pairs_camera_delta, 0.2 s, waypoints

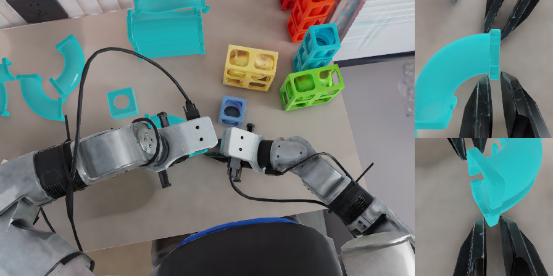R 3 23 706, -87 -4 49, 16 -97 20, 11. L -45 25 658, 33 8 94, 30 94 -18, 8. Camera 709, 0 -19 -98

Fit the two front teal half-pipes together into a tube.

R: rotation rx=-0.1 ry=+0.1 rz=+0.0 grip=-11 | L: position x=+0 y=+1 z=+4 rotation rx=-0.2 ry=+0.3 rz=+1.2 grip=-8
